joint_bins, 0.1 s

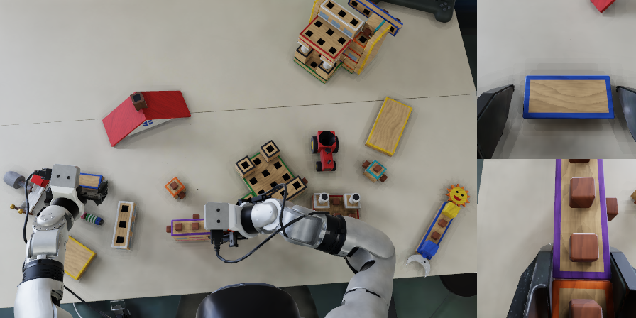R joints -51 -35 49 -24 39 61 28, 222 52 56, 2 70 -71, 100 -3 0, 31. L joints -29 71 -36 26 -67 19 -17, 352 322 14, 72 -14 -68, -19 -98 -1, 82. Camera 69 12 950, 31 -2 -95, -8 -100 0

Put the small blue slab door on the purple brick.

128 128 128 128 128 128 128 54 128 128 128 127 128 128 129 153
